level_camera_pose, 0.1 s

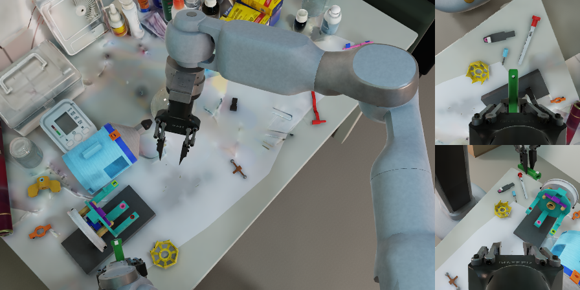R -102 1093 378, -19 84 -51, -98 -11 19, 40. L -199 1117 159, -20 92 35, -96 -10 -28, 17. Camera 1280, 0 94 35, 100 0 0
R475773344481584449402489519040 L450779290480592535404490472017

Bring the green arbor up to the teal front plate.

R474773344480584449403489520040 L460779300484587546402489486000
